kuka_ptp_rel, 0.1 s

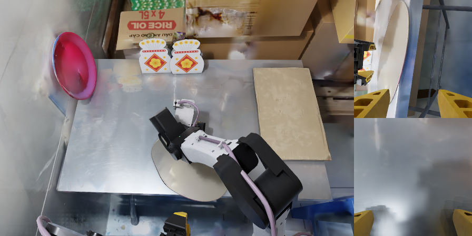R joints 41 109 58 -8 30 39, 373 -18 25, 67 -9 -74, -13 -99 1, 77. L joints -109 98 23 -2 -65 -5, 75 -17 16, 83 -39 -41, -48 -13 -87, 46. Camera -12 -27 825, 46 4 -89, 1 -100 -4

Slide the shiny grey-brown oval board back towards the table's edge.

R: PTP_REL {A1 0.54, A2 0.47, A3 -0.30, A4 1.12, A5 0.12, A6 -0.23}
R: GRIP(78.1)
L: PTP_REL {A1 -0.89, A2 0.59, A3 -0.92, A4 1.71, A5 -0.76, A6 2.15}
L: GRIP(45.5)
